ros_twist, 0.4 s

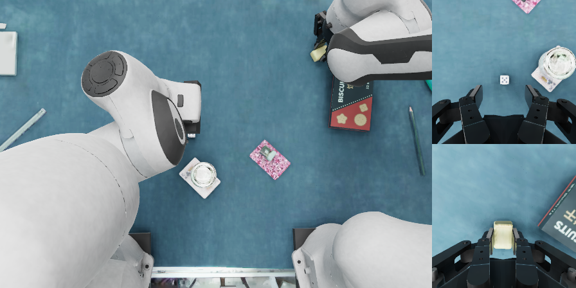R 489 -258 26, 0 1 -100, -91 -41 0, 24. L 294 84 90, -2 -25 -97, -100 4 1, 58. Camera 129 32 868, 16 -2 -99, -2 -100 2

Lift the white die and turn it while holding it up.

right_twist: {linear: {x: 0.000, y: 0.000, z: 0.000}, angular: {x: 0.00, y: 0.00, z: 0.00}}
right_gripper: {position: 0.000}
left_twist: {linear: {x: -0.007, y: -0.023, z: -0.079}, angular: {x: 0.38, y: -0.03, z: 0.00}}
left_gripper: {position: 0.058}
